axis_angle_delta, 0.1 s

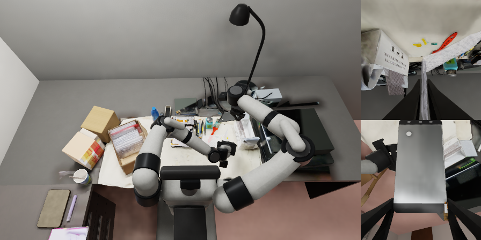R 353 -267 401, -10 -17 -98, 86 -51 0, 72. L 308 -230 148, 64 -15 -75, 21 98 -1, 10. Camera -182 25 1226, 52 0 -85, -2 -100 -1

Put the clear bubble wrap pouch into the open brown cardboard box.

right position: -0.1 -0.1 -0.3; rotation: -0.16 0.82 -0.55 0.1; gripper: 3.1
left position: 1.0 2.1 2.8; rotation: 0.95 -0.23 -0.23 6.3; gripper: 0.0
